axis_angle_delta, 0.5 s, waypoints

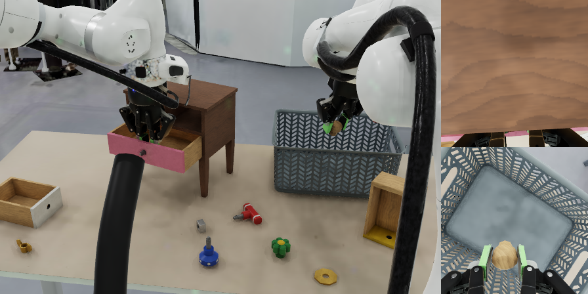R 716 -285 154, 29 15 -94, 51 -86 2, 33. L 570 135 145, 1 0 -100, -36 -93 0, 20. Camera -410 -157 671, 88 12 -46, 13 -99 0

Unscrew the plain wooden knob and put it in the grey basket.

right position: 3.4 2.6 -10.0; rotation: 0.67 -0.35 -0.65 1.6; gripper: 0.0
left position: 0.0 0.0 0.0; gripper: 0.0
